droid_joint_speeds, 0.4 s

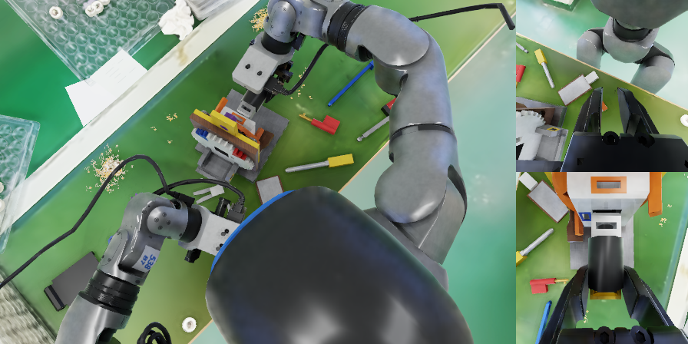R joints -65 -58 68 38 26 -21 73, 284 -175 101, -12 47 -88, 97 26 1, 33. L joints -62 52 -68 -17 -16 -5 -77, 120 25 122, -59 -34 -73, -44 89 -6, 18. Camera 91 14 765, 14 -13 -98, -69 -72 0

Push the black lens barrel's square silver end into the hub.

[0.00, -0.01, 0.01, -0.02, 0.00, 0.01, -0.01, 1.00, -0.23, -0.03, -0.34, -0.16, 0.48, -0.20, 0.10, 0.78]
